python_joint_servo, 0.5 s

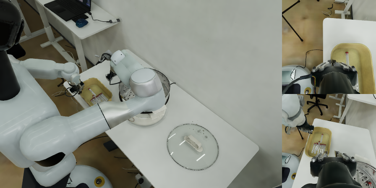R joints 37 75 -85 87 68 -29 -24, 475 172 232, 7 54 -84, 99 9 14, 29. L joints 54 -32 6 -115 -127 -43 -83, 336 350 48, 15 25 -96, 99 -2 15, 4. Camera 6 -626 1153, 43 49 -76, 75 -67 0
right.servo_j([0.654, 1.317, -1.478, 1.518, 1.190, -0.501, -0.423])
right.gripper.move(0.029)
left.servo_j([0.941, -0.555, 0.106, -2.000, -2.222, -0.747, -1.449])
left.gripper.move(0.004)

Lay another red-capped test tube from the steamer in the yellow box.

right.servo_j([0.778, 1.357, -1.602, 1.246, 0.988, -0.385, -0.707])
right.gripper.move(0.022)
left.gripper.move(0.000)
